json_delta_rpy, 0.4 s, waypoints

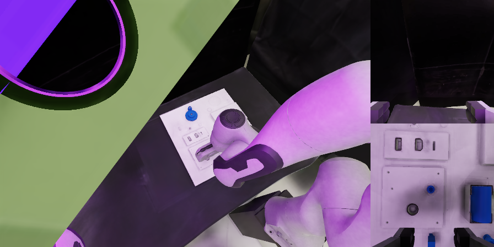R 335 -181 88, 1 -2 -100, -10 -99 2, 41. L 463 259 495, 85 2 -53, 1 -100 -2, 78. Camera 197 71 813, 39 -26 -89, -55 -83 0

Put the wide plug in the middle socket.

{"right": {"position": {"x": -46.4, "y": 7.5, "z": -24.5}, "rotation": {"roll": 1.6, "pitch": 0.5, "yaw": -1.1}, "grip": 0.51}, "left": {"position": {"x": -0.1, "y": 0.0, "z": 0.1}, "rotation": {"roll": 0.0, "pitch": -0.1, "yaw": 0.0}}}
